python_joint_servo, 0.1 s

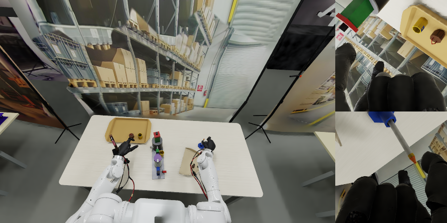R joints -81 -65 79 -84 -31 29 -13, 591 -348 140, 84 40 -36, -44 90 -3, 35, tips 9 -114 205, 13 -159 198, -3 -123 128, 10 -123 116, 29 -121 107. L joints 110 -47 -87 -121 13 15 9, 465 225 246, 55 -80 -26, 82 57 0, 45, tips -14 117 224, -10 169 206, -14 122 126, 0 125 114, 14 123 106. Camera -74 -20 1255, 66 1 -75, 5 -100 3
right.servo_j([-1.407, -1.143, 1.372, -1.472, -0.539, 0.514, -0.225])
right.gripper.move(0.035)
right.move_thumb(0.009, -0.114, 0.205)
right.move_index(0.013, -0.159, 0.198)
right.move_middle(-0.003, -0.123, 0.128)
right.move_ring(0.010, -0.123, 0.116)
right.move_little(0.029, -0.121, 0.107)
left.servo_j([1.926, -0.822, -1.521, -2.108, 0.227, 0.267, 0.165])
left.gripper.move(0.045)
left.move_thumb(-0.014, 0.117, 0.224)
left.move_index(-0.010, 0.169, 0.206)
left.move_middle(-0.014, 0.122, 0.126)
left.move_ring(0.000, 0.125, 0.114)
left.move_little(0.014, 0.123, 0.106)

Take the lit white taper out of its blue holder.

right.servo_j([-1.397, -1.194, 1.378, -1.406, -0.536, 0.512, -0.285])
right.gripper.move(0.036)
left.gripper.move(0.047)
left.move_thumb(-0.013, 0.117, 0.224)
left.move_index(-0.009, 0.168, 0.206)
